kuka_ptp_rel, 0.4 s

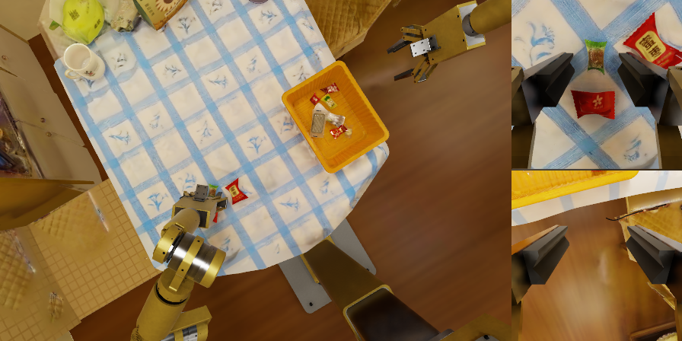R joints -5 48 26 -66 74 100 -42, 560 -361 171, 15 7 -99, 96 -23 13, 59. L joints 27 79 -43 -76 -47 105 -20, 518 239 58, 14 -12 -98, -63 -78 0, 46. Camera 475 109 908, 4 -2 -100, -51 -86 0

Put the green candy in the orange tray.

R: GRIP(60.0)
L: PTP_REL {A1 1.50, A2 0.15, A3 0.73, A4 1.08, A5 0.98, A6 -2.23, A7 0.51}
L: GRIP(47.0)
